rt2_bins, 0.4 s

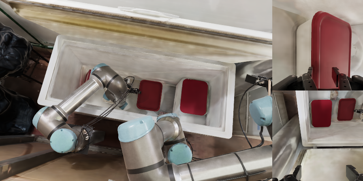R 360 -533 1048, 47 -2 -88, 6 100 0, 87. L 432 -42 135, -4 -72 -70, -2 -70 72, 44. Camera 98 -61 1748, 21 3 -98, 12 -99 0

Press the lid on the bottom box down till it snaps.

0 128 128 128 128 128 128 2 127 93 134 176 129 128 254
